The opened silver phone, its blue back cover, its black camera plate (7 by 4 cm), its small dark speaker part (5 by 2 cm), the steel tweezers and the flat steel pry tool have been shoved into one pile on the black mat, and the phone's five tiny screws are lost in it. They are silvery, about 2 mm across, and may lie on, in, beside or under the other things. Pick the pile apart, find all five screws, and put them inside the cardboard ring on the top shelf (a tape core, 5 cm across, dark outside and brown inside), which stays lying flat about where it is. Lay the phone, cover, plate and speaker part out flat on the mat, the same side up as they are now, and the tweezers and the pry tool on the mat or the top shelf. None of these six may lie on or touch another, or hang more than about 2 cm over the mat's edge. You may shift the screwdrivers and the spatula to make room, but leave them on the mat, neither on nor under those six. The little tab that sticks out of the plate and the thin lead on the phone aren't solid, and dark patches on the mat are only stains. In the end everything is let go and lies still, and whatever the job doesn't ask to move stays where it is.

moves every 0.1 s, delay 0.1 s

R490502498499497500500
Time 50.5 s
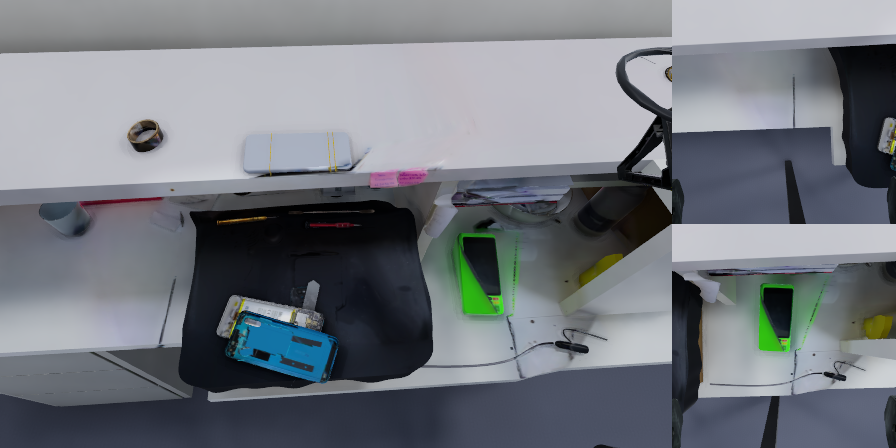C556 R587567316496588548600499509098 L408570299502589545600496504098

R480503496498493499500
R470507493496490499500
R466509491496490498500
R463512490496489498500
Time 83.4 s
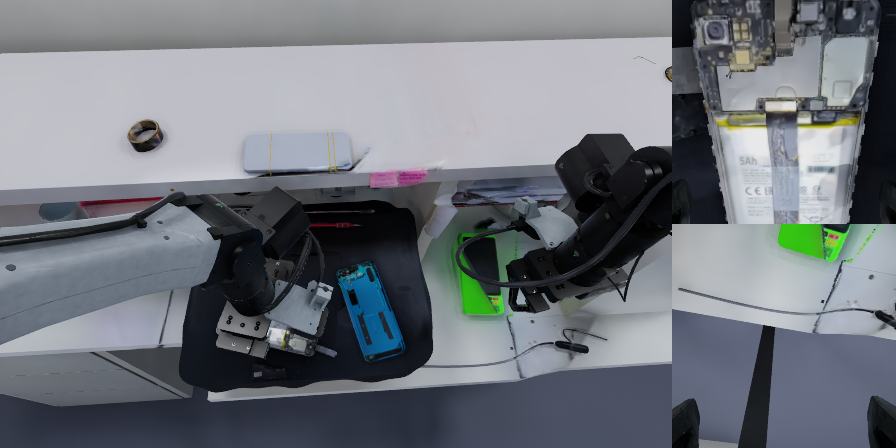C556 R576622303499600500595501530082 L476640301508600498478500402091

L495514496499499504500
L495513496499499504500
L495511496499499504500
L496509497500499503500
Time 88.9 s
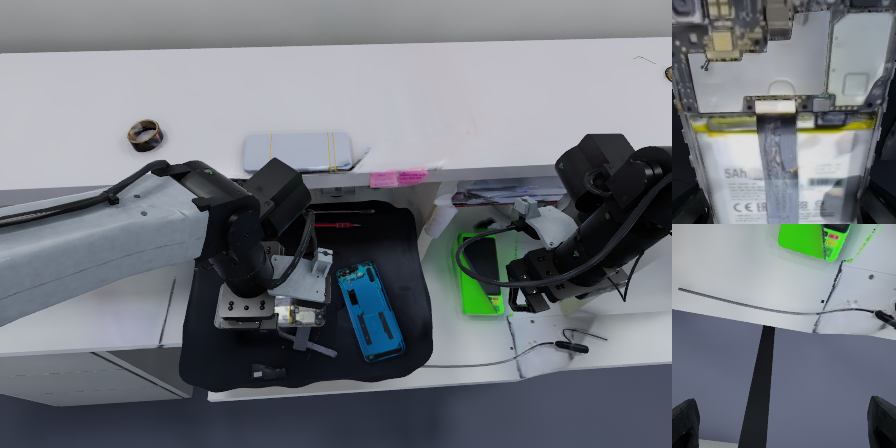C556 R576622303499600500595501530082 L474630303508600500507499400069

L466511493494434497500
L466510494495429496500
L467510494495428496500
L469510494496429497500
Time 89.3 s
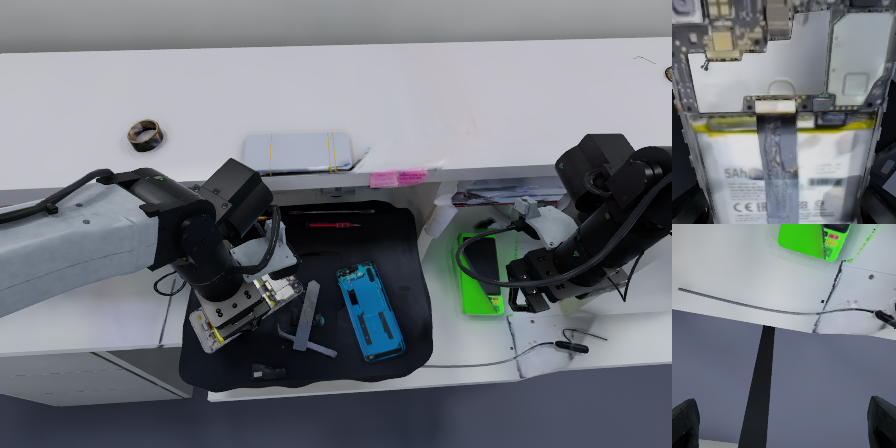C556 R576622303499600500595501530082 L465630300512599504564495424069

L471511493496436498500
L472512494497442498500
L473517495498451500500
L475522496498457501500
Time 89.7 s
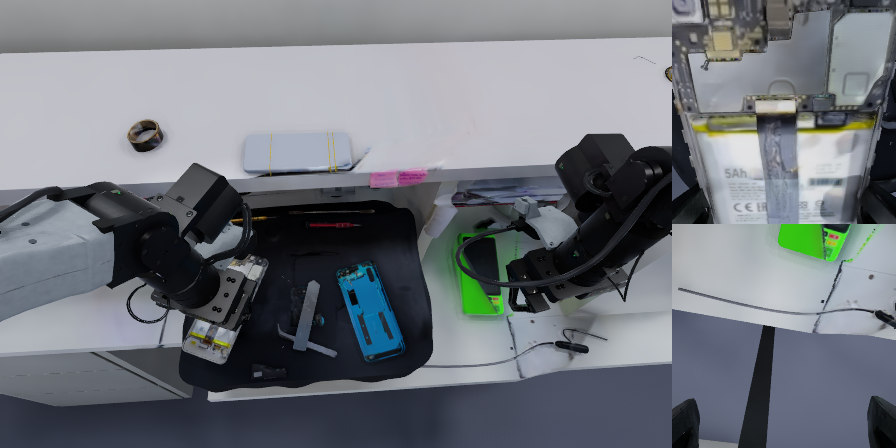C556 R576622303499600500595501530082 L460630298514598510596489474069

L477529493494471505500
L479533490492482507500
L481533490491490508500
L481535488490494509500
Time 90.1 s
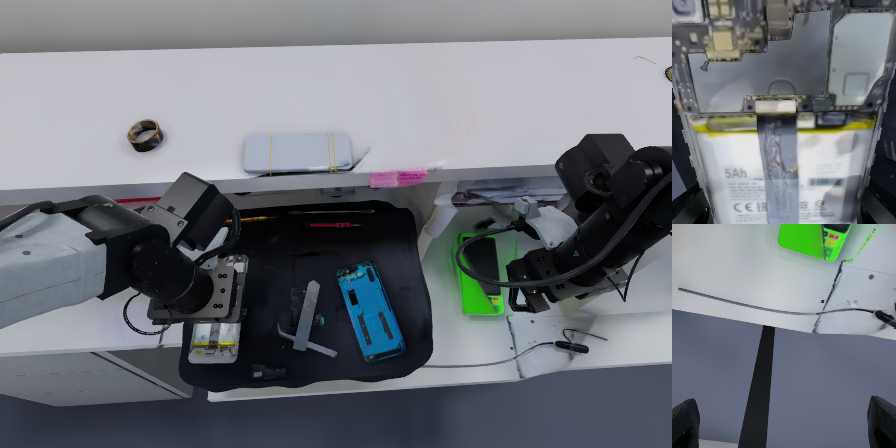C556 R576622303499600500595501530082 L458633297513598512599487500069

L482530490492496509500
L483524491494497508500
L483521492495497507500
L484520492495497507500
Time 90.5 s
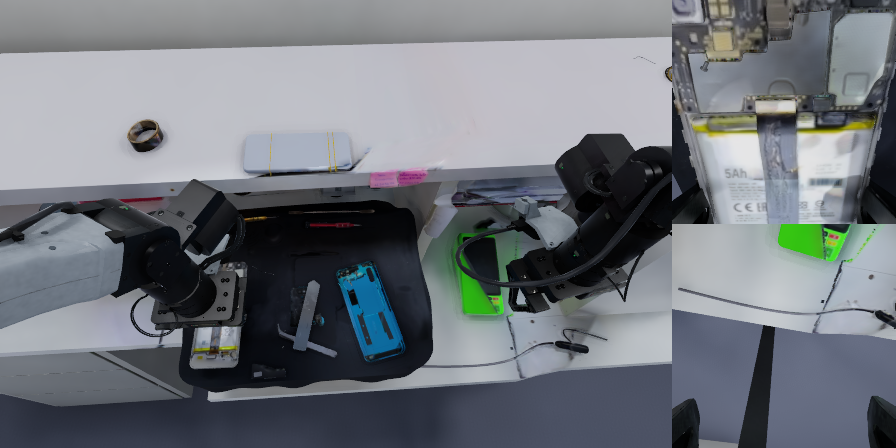C556 R576622303499600500595501530082 L458636296511599508599489503069

L484520492495497507500
L484520492495497507500
L486517494496498506500
L491509497499499504500
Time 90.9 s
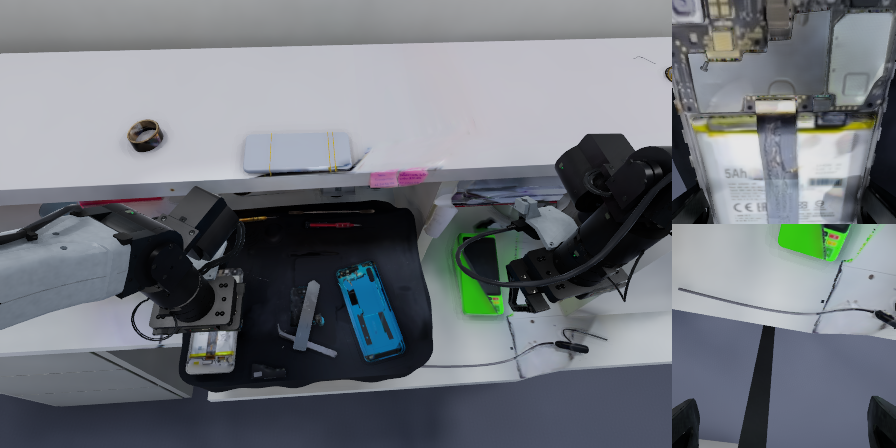C556 R576622303499600500595501530082 L455639294507600505600493505069

L496504500
hold
hold
hold
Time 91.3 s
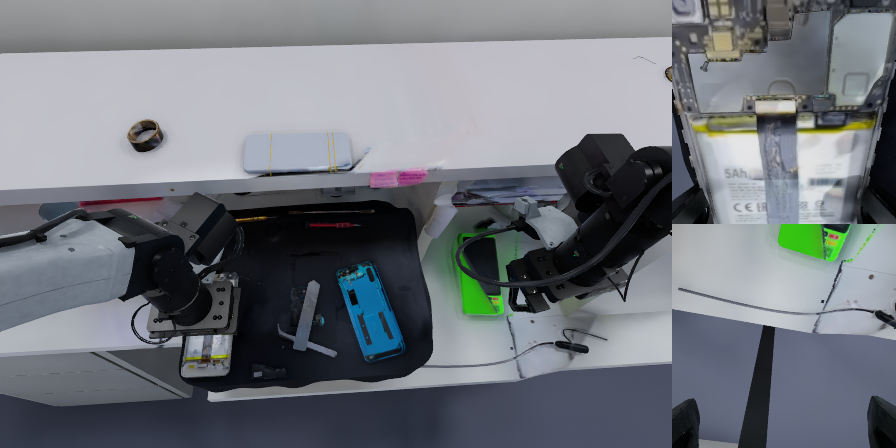C556 R576622303499600500595501530082 L454641294504600505600496506069

hold
L500503499498500500500
L499505498
L500505498
L500505498497500501500
L500507497496500501500
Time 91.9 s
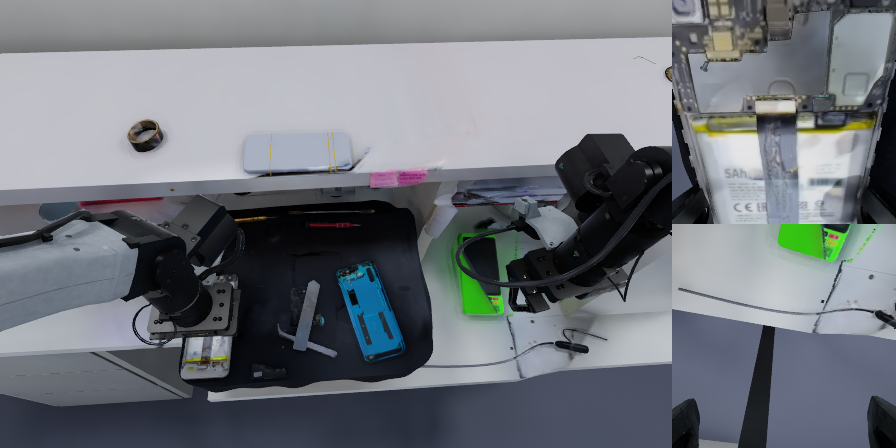C556 R576622303499600500595501530082 L453642293503600504600497506069

L500505498
L500503498
L500503498498500500500
L500503498
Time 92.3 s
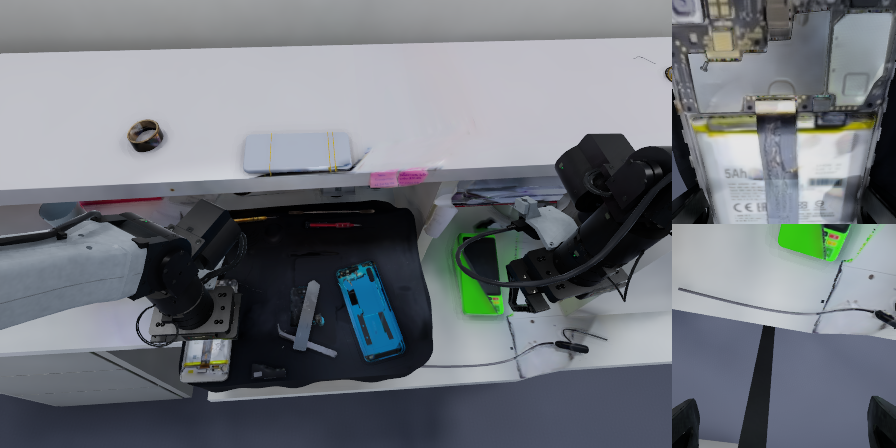C556 R576622303499600500595501530082 L453644292502600501600498506069

L500506497497500501500
L500507496496500501500
L500507497496500501500
L500500500500500500500
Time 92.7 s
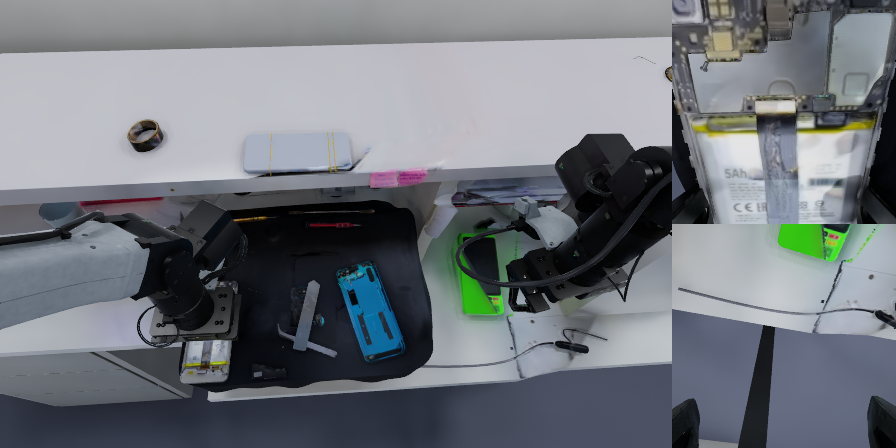C556 R576622303499600500595501530082 L453645292502600500600498506069

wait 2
L500498499
L500497499
L500496499
L500495499
L500494500
L501494500
L501494500
L501494500500500500514
L501494500500500500511
L501495501500500500505
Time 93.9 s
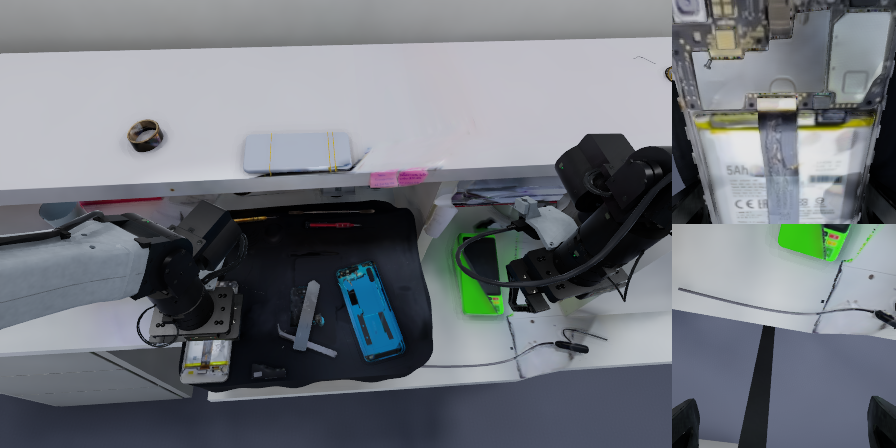C556 R576622303499600500595501530082 L452644292501600500600499506077

L503495501
L503495502
L504496502
L504496504
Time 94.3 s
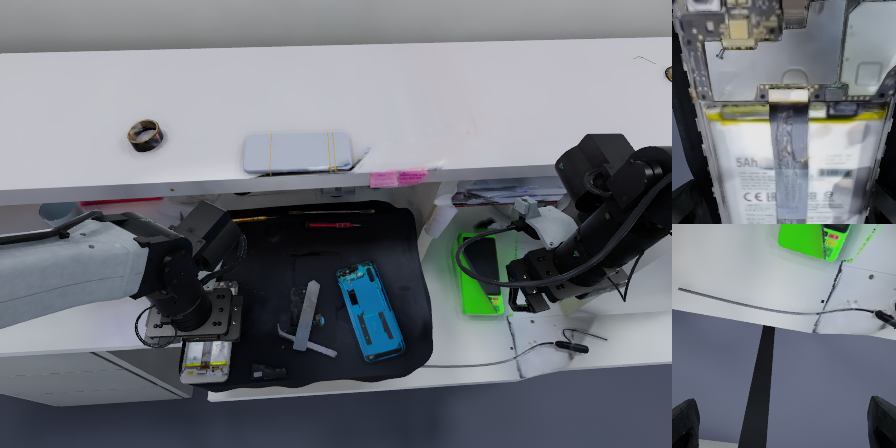C556 R576622303499600500595501530082 L452644291500600499600500507080

L504496504
L503497503
L502498502
L502498501
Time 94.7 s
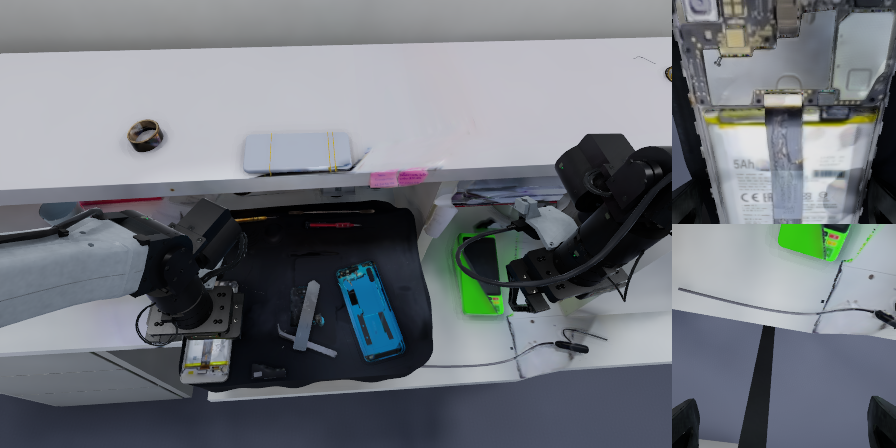C556 R576622303499600500595501530082 L452644292500600500600500507080

L501498501
hold
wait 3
L502489504505500498500
L504478508509500496500
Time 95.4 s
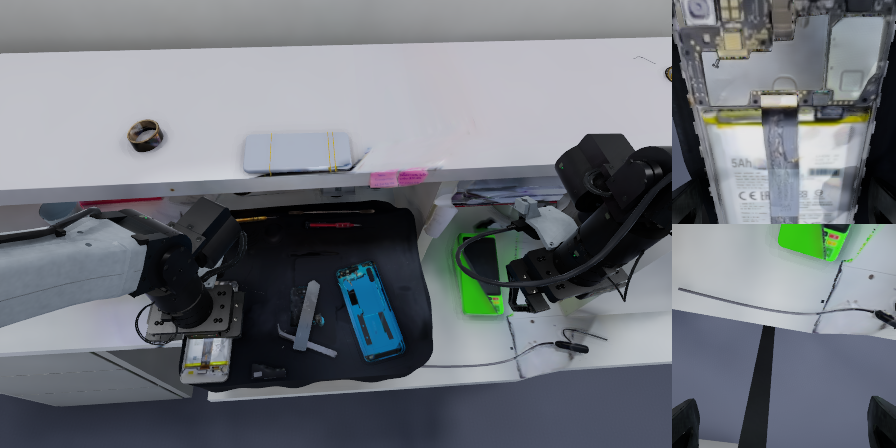C556 R576622303499600500595501530082 L453643292501600501600499507080

L505472510511500494500
L504474508510500495500
L499485509507508498485
L495493511506515502485
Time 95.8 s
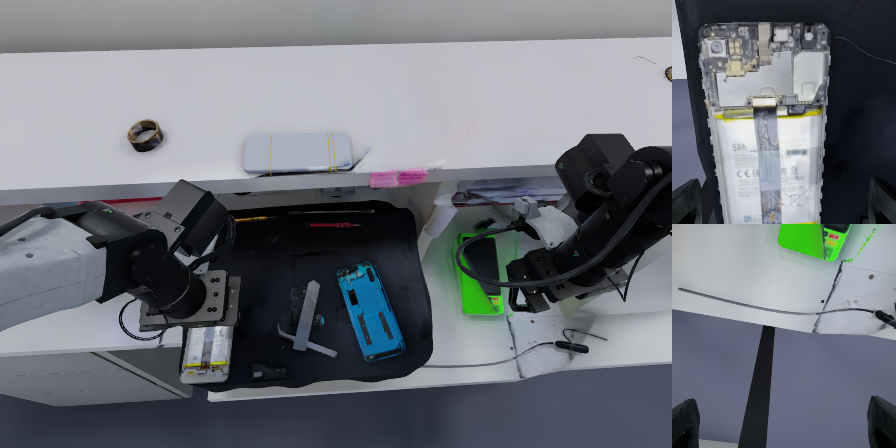C556 R576622303499600500595501530082 L454634296507599513600492505076

L490499517508526504478
L486500524511535505484
L484500526513541505478
L483501522513545506484
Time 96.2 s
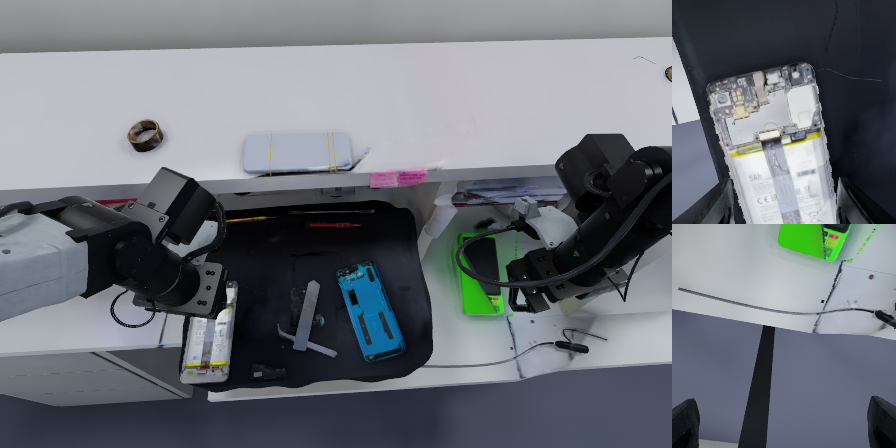C556 R576622303499600500595501530082 L452632303510597521598493482046

L486503519511542505478
L488507514507537504484
L492518503500526504493
L495528495494516503500
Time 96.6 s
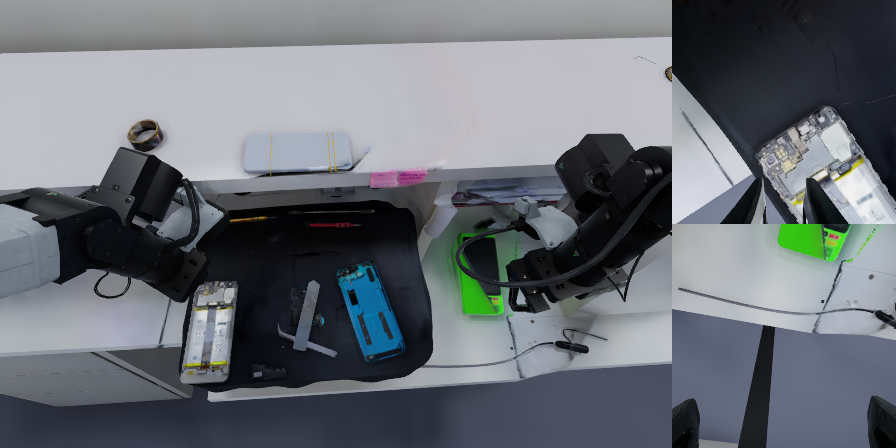C556 R576622303499600500595501530082 L447630312517594529585501447020

L498532492492509503500
L497530491492505503500
L496524493493502502500
L496521492494501501500
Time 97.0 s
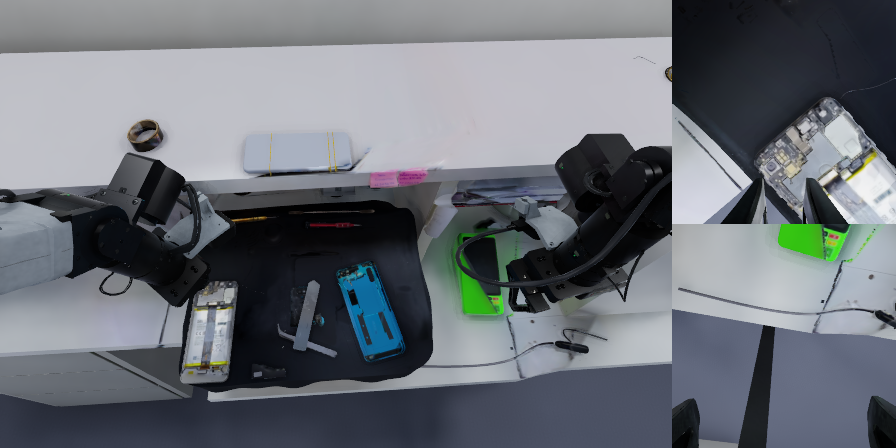C556 R576622303499600500595501530082 L447634312517596524579501439020

L496519493495501501500
L497516494495501501500
L497516494495500501500
L497516494496500501500
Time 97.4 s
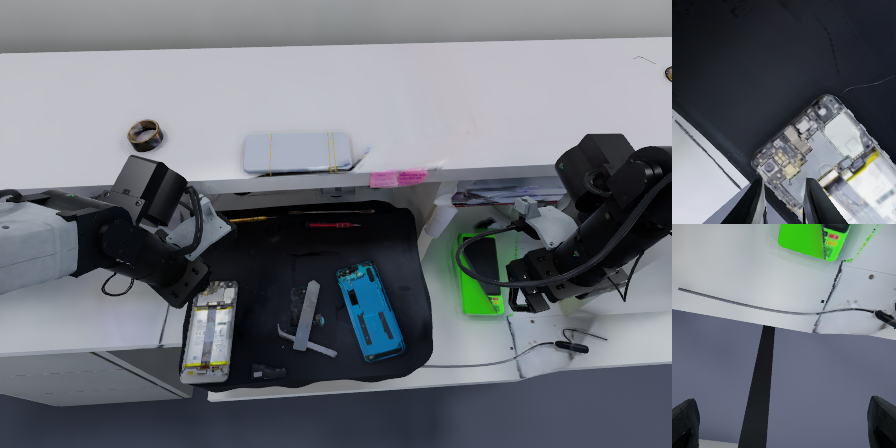C556 R576622303499600500595501530082 L447635312517596522579501438020

L497515494496500501500
L497513495496500500500
L497510494497500500500
L498507495
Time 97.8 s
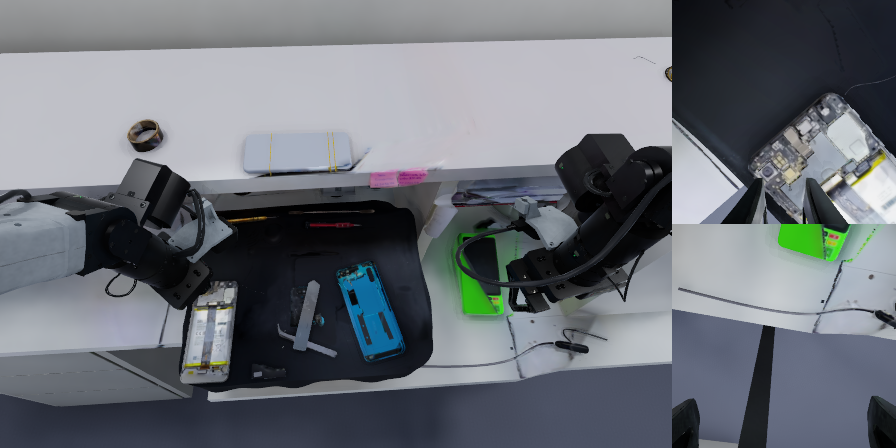C556 R576622303499600500595501530082 L447638311516597520579500439020

L499504496
L500501498
L500500499
hold
